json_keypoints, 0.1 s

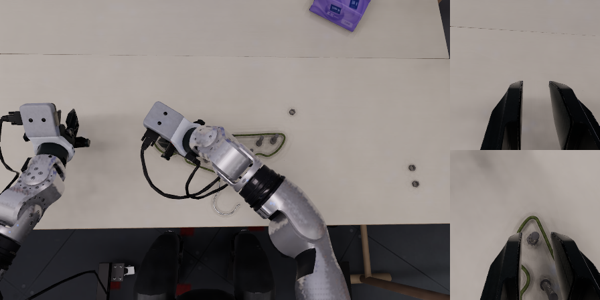R 335 143 65, 23 63 -74, 94 -33 1, 24. L 339 334 93, 85 21 -48, 24 -97 0, 22. Camera 151 24 719, 26 -1 -97, 15 -99 5
{"right": {"points": [308.1, 66.9, 154.4, 314.4, 150.1, 65.3, 356.4, 135.3, 65.6]}, "left": {"points": [237.0, 308.3, 151.6, 344.0, 313.3, 93.5, 333.7, 354.3, 93.4]}}

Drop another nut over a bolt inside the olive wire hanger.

{"right": {"points": [307.4, 59.3, 169.7, 314.2, 142.5, 80.6, 356.4, 126.7, 80.5]}, "left": {"points": [237.2, 308.3, 151.7, 344.3, 313.3, 93.7, 333.9, 354.4, 93.7]}}
